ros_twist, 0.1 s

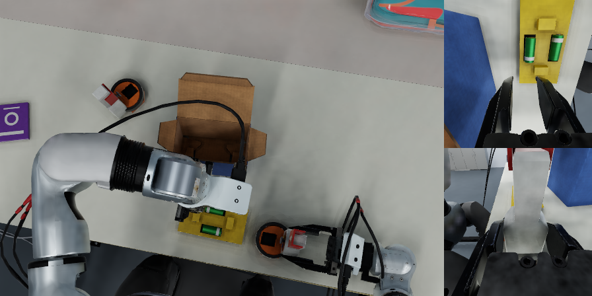R 198 -126 40, -8 98 -17, 100 8 -2, 42. L 223 43 68, 3 -9 -100, -100 -8 -2, 23. Camera 115 -26 899, 24 7 -97, 28 -96 0

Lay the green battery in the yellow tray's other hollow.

right_twist: {linear: {x: 0.000, y: 0.000, z: 0.000}, angular: {x: 0.00, y: 0.00, z: 0.00}}
right_gripper: {position: 0.028}
left_twist: {linear: {x: 0.012, y: 0.007, z: 0.003}, angular: {x: 0.00, y: 0.00, z: 0.00}}
left_gripper: {position: 0.022}
